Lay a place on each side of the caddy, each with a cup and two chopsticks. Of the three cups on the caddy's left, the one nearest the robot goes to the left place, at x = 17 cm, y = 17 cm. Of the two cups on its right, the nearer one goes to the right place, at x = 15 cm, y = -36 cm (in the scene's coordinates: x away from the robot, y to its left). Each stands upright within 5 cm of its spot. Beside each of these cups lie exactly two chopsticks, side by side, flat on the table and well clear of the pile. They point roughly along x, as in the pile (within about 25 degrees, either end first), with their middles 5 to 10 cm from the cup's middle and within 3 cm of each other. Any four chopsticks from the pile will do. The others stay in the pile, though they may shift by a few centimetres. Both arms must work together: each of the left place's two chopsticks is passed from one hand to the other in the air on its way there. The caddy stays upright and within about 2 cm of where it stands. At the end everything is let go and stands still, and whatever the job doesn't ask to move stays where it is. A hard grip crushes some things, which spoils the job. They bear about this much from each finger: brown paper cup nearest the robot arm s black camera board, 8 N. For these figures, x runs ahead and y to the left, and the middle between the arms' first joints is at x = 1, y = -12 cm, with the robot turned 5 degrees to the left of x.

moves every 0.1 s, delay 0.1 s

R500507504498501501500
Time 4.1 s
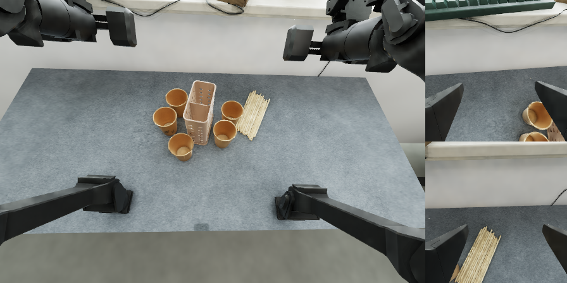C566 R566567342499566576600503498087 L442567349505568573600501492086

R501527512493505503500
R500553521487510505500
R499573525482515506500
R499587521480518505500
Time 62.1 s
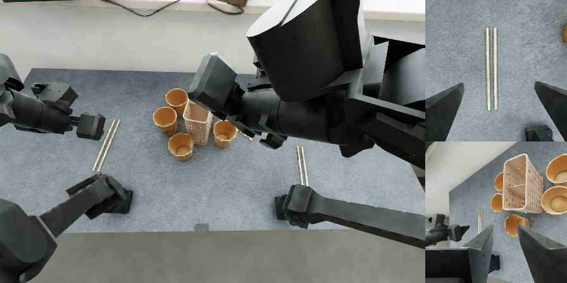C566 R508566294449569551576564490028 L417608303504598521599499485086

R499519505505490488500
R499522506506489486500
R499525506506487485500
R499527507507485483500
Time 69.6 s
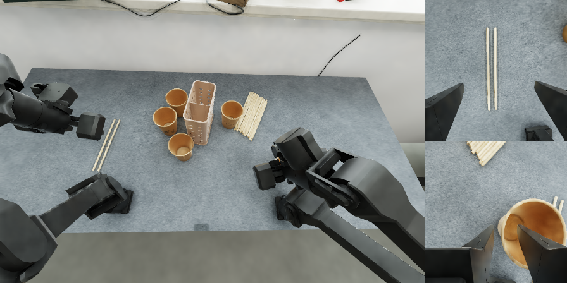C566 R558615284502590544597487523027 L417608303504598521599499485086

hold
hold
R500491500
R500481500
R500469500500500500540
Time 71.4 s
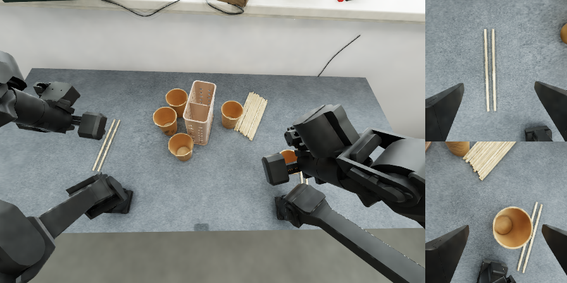C566 R558598284502590544597487522086 L418608304505598521599499483086

L522502510500506501500
L527501511501507501500
L532501511502509501500
L536501510502510501500
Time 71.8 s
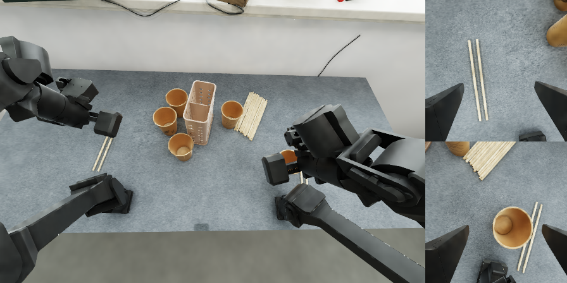C566 R558598284502590544597487522086 L428608308505597522597501474086

L539501508502510501500
L542501505503510500500
L545501501503511500500
L547501497503512499500
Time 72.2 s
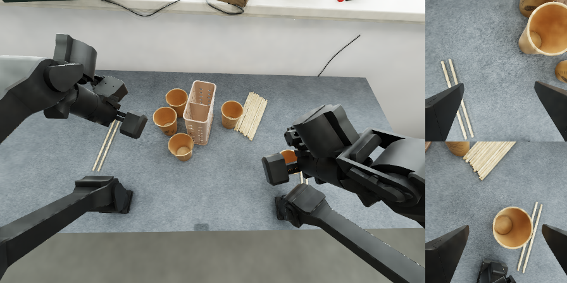C566 R558598284502590544597487522086 L444609310508597524591502460086

L546500494503511499500
L545500490503511498500
L543500486503510497500
L539500483503510497500
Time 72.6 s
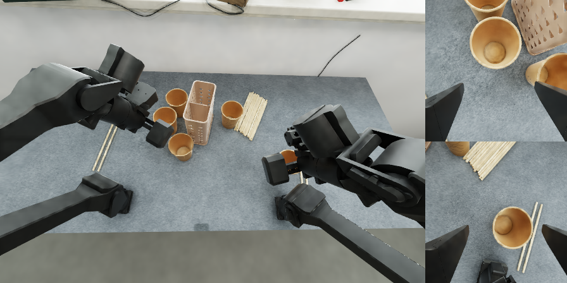C566 R558598284502590544597487522086 L462609307514595526584503446086

L535500482502509497500
L531500482502508497500
L526500483501507497500
L520500485501506498500
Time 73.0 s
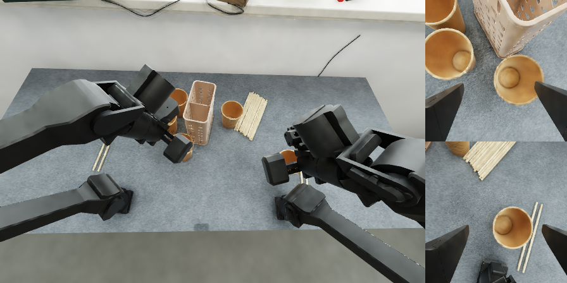C566 R558598284502590544597487522086 L476609299521594527577501436086

L514500488501504498500
L508500493
L503500497
hold
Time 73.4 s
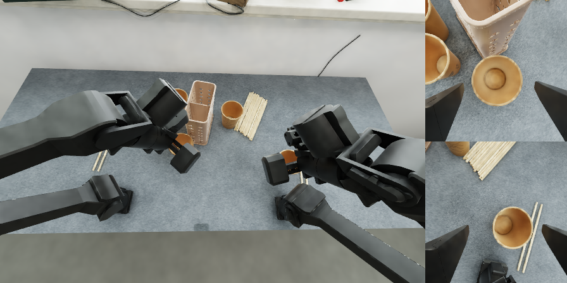C566 R558598284502590544597487522086 L481609295525593527573500432086

hold
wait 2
L500506502
L502511504
L502510503
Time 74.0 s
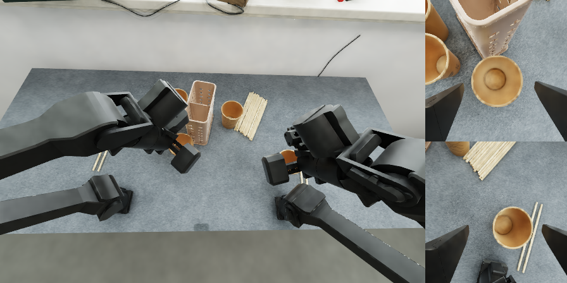C566 R558598284502590544597487522086 L481610296525593527574500432086

L503509503
L503512503
L503514504
L502510503
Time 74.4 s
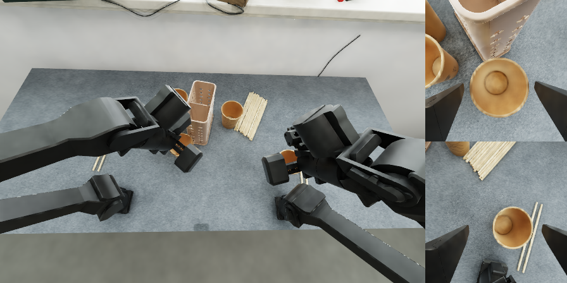C566 R558598284502590544597487522086 L482614297524593527574501433086

L502509502500501500494
L503509503500501500494
L502506502500500500493
L501503500499500500495
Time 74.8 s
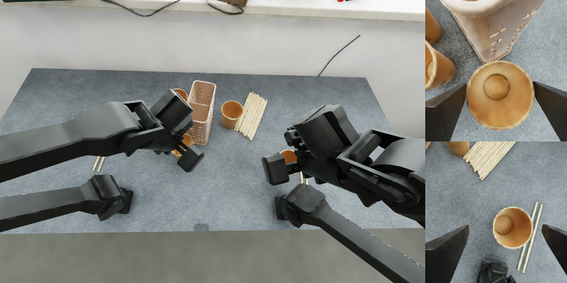C566 R558598284502590544597487522086 L483618298525593527573501432078

hold
hold
hold
hold
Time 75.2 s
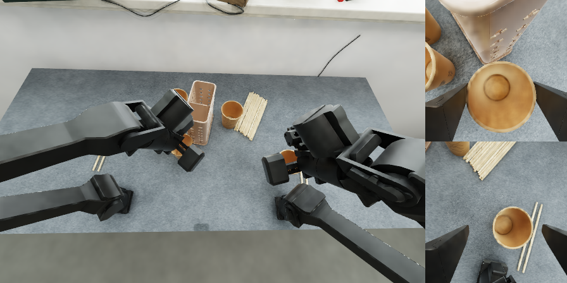C566 R558598284502590544597487522086 L483618298525593527574500432075

L496494496
L492487494
L491480492
L490477490
L490478491
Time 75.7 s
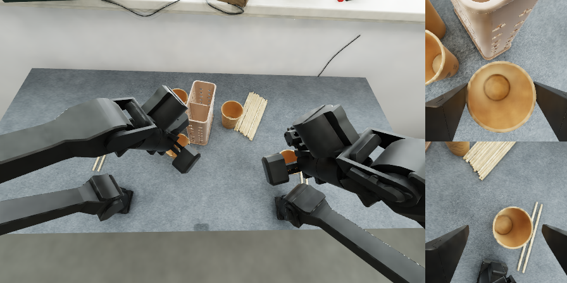C566 R558598284502590544597487522086 L480613296525593527573500432075

L491482492
L495490496
L499496499
hold
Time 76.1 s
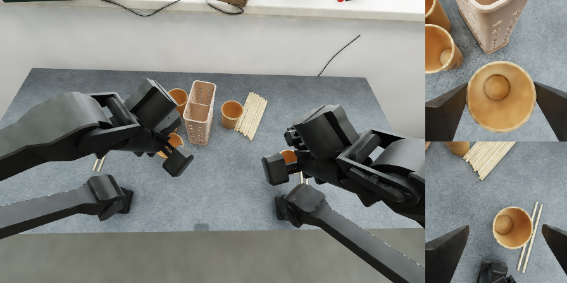C566 R558598284502590544597487522086 L477607293525593526573500432075

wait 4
L498500501501499500500
L493501506500496500500
L485503512500491500500
L476505516500486500500
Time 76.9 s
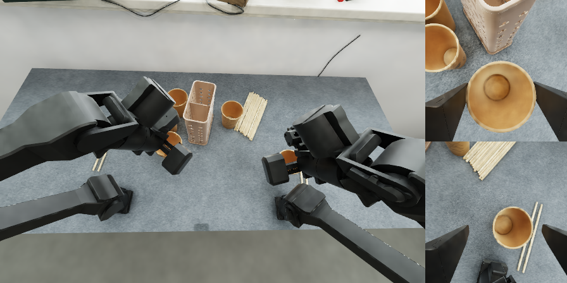C566 R558598284502590544597487522086 L475607295524593528576500435075

L469507518500483500500
L463507519500481500500
L459507517500479500500
L457508514500478500500
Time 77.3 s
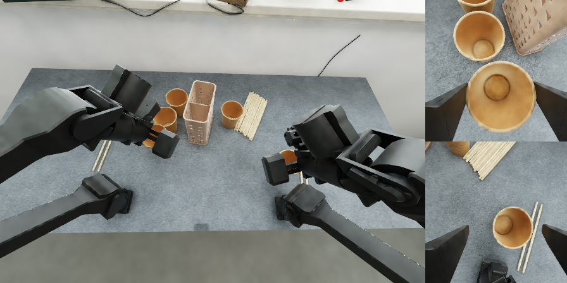C566 R558598284502590544597487522086 L463610302516593533590500456075

L456508510500478500500
L456508505500478500500
L459507502500479500500
L464507499500482500500
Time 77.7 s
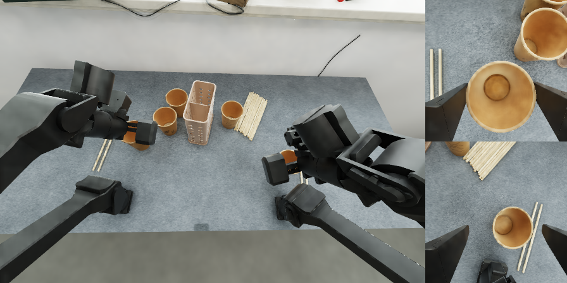C566 R558598284502590544597487522086 L447612306506593536598500482075

L470506497500485500500
L478505496500489500500
L488502497500494500500
L495501499
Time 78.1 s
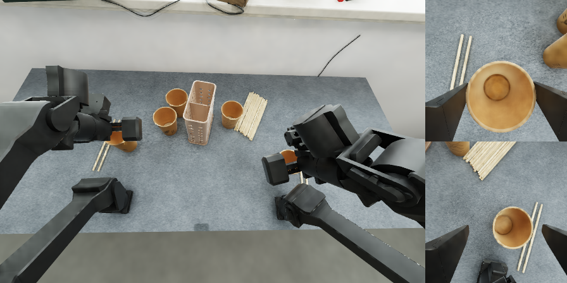C566 R558598284502590544597487522086 L435615306498593536600500505075

hold
hold
hold
hold
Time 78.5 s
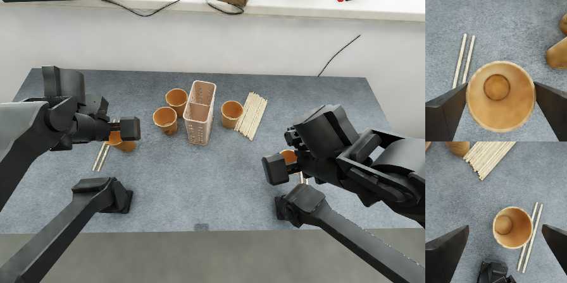C566 R558598284502590544597487522086 L434615306498593536600500506075

L500504499
L500507500
L500509500
L500508500
L500505499500499500511
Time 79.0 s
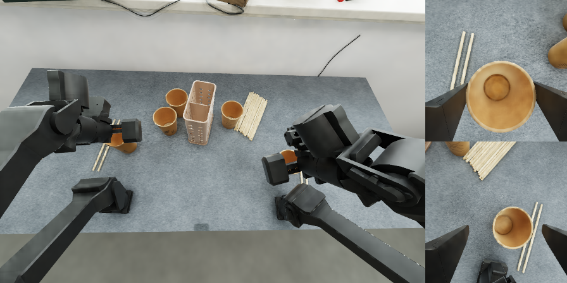C566 R558598284502590544597487522086 L434618305498593536600500506075

L500501500500500500511
L500501500500500500506
hold
hold
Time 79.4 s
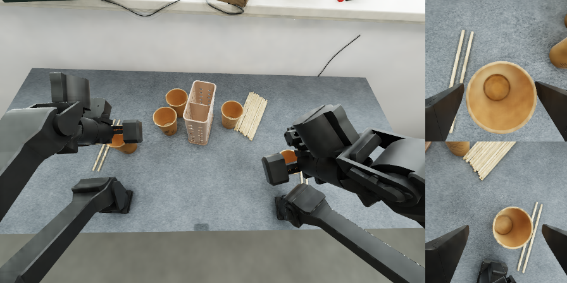C566 R558598284502590544597487522086 L434619305498593536600500506086

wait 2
L500491500
L500481500
L500469500
L500464499
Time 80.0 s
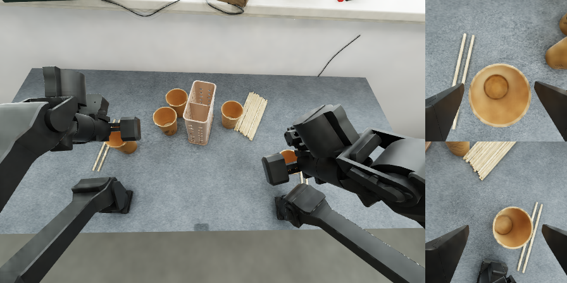C566 R558598284502590544597487522086 L434613305498593537600500506086

L500467500
L500473500
L500486500
L500495500
